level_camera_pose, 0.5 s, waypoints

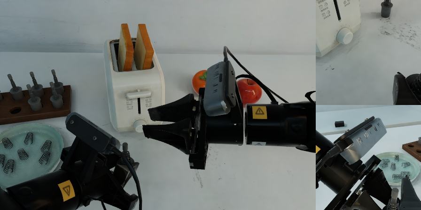R 1 290 274, -96 20 20, 20 0 98, 29. L -47 384 264, 52 52 68, 79 0 -61, 26. Camera 507, 1 68 73, 100 -2 0
R500572319404520520520500598029 L488596316552552568579500439026

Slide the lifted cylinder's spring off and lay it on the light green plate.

R497579314402518512512501599030 L483593314550550570581500442000
